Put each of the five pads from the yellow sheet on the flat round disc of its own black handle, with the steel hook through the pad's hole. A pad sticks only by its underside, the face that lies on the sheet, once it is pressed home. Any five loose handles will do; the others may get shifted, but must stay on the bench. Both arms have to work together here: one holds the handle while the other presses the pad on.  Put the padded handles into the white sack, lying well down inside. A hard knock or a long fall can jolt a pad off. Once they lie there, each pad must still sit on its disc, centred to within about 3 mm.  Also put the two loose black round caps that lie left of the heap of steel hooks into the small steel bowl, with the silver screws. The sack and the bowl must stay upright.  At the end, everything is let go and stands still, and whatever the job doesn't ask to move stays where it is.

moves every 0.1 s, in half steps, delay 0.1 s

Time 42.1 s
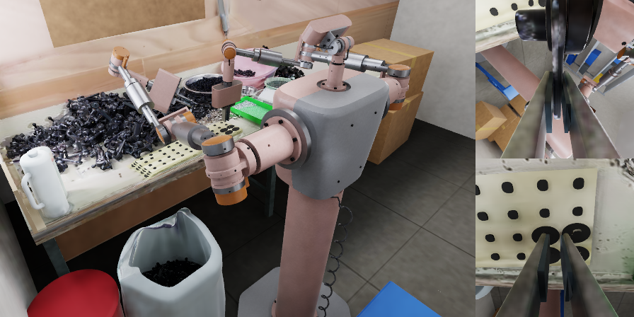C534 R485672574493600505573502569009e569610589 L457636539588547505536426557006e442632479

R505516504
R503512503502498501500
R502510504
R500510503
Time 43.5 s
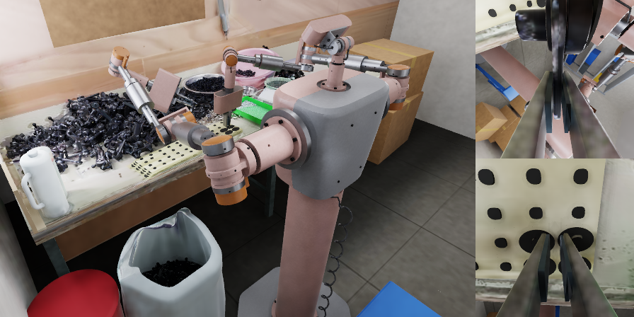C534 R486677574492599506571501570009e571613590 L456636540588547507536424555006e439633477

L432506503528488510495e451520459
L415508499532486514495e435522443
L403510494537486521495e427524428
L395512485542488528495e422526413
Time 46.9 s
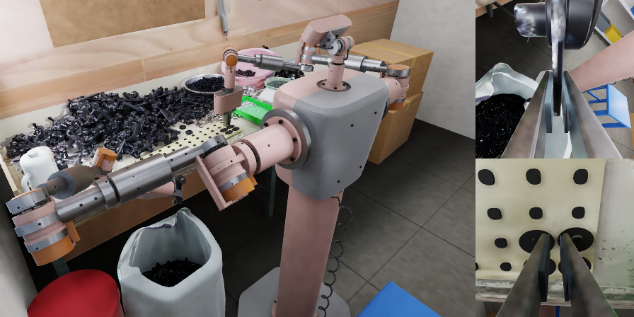C534 R486677574492599506571501570009e571613590 L450686463564560548577455454006e408601357

L497574487514534527495e484542523
L497584485518542531495e484550526
L494592485520546532495e485558527
L494600485523550532495e488566527
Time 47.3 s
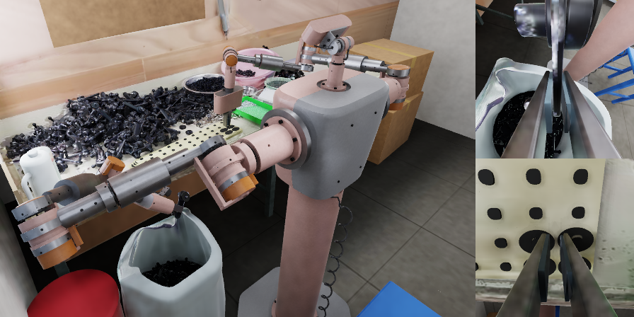C534 R486677574492599506571501570009e571613590 L448703460562569537566480428006e405610361

L497606485524554533495e491572526
L497612485526558535495e495578525
L497614485526562535495e502582523
L499614486526562535495e507584519
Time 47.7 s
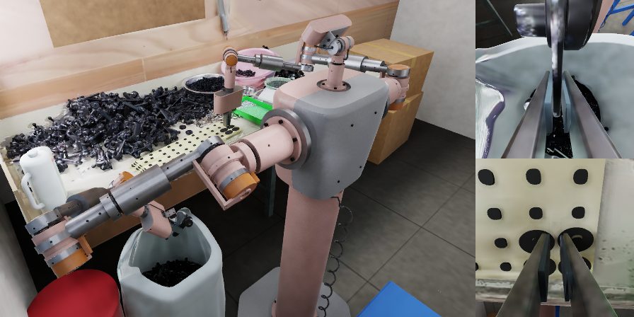C534 R486677574492599506571501570009e571613590 L447726456556579525528511405006e404626366

L502612488527562533495e514586514
L505610488528564532495e522588511
L507608488527564530495e528588508
L507604488522562529495e533586504
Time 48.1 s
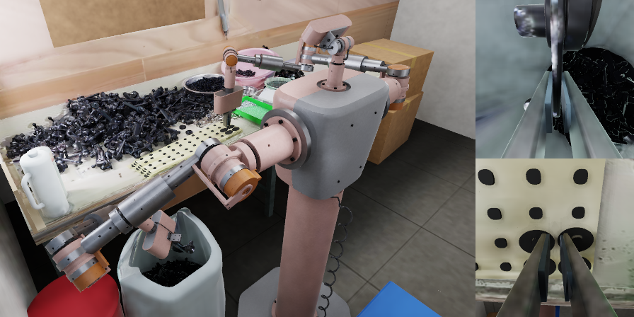C534 R486677574492599506571501570009e571613590 L446749454545587519475532409006e408643369

L512600489521560528495e538584501
L513592490522558526495e542576496
L516584487519554524495e546570492
L516576487515550523495e547564490
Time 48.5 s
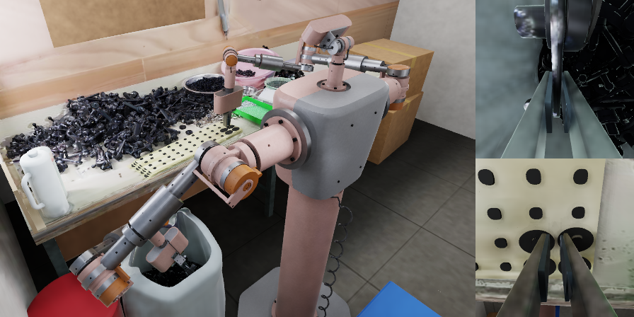C534 R486677574492599506571501570009e571613590 L448769452534593515431535437006e416659368

L516568487513546522495e547558490
L516558487510542519495e546550489
L516550487509536518495e542542491
L515540489507530514495e537534490
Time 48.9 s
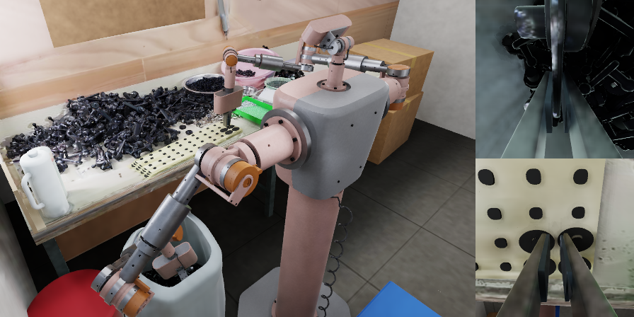C534 R486677574492599506571501570009e571613590 L451782449523596514409526469006e426670366

L512532489505524509495e531526492
L508522494504516508495e522518495
L507514495502508504495e513510497
L504506498e506504500
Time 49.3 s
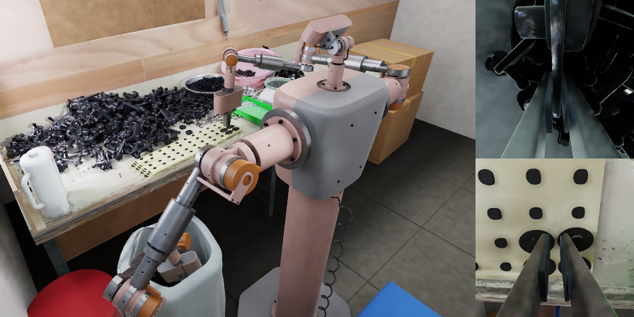C534 R486677574492599506571501570009e571613590 L452786448520597514405523479006e430674365

L500500500
hold
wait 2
L500500500500500500516
L500500500500500500516
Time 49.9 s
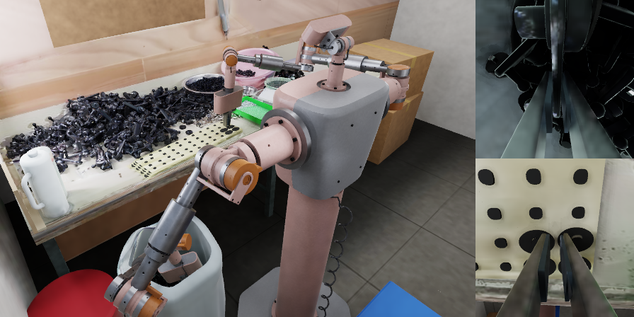C534 R486677574492599506571501570009e571613590 L452786448520597514405523479016e430674365

L500500500500500500505
hold
hold
hold
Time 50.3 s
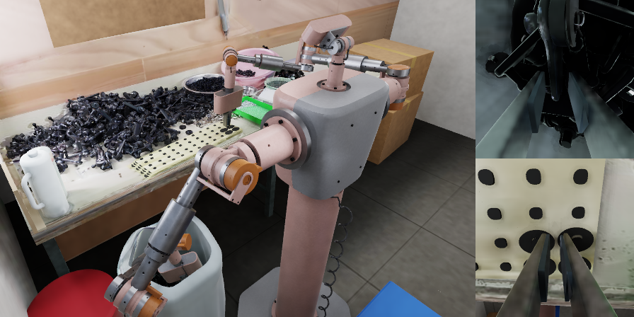C534 R486677574492599506571501570009e571613590 L452785448520597514405523479022e428672365

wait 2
L494468495
L486434491
L471412494491494505500e448444500
L464402499484488507500e447450516
L458396504481488510500
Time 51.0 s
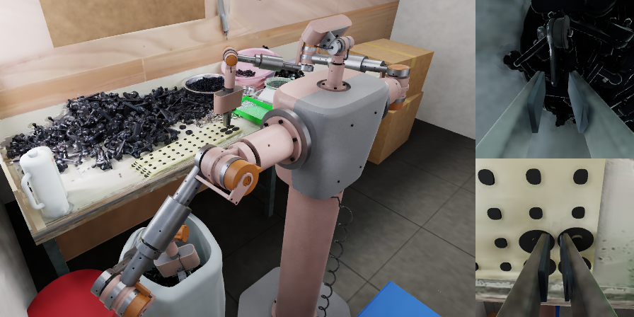C534 R486677574492599506571501570009e571613590 L448770446517598508406519473022e423666365

L455396507480484512500
L455394510480484512524
L457394508478484510524
L463392513481482507507
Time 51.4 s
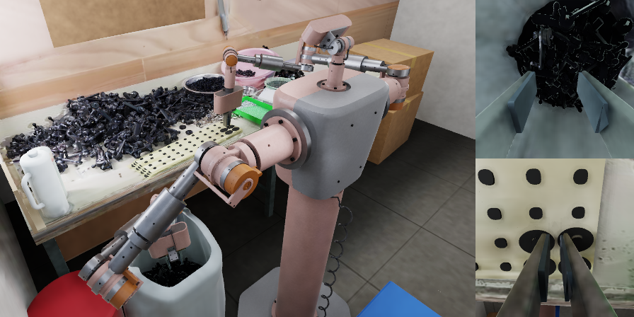C534 R486677574492599506571501570009e571613590 L438746446509599490410504456046e415660374

L469390518482480506500
L479390522485478503500
L488388527486476498500
L498388530488474495500
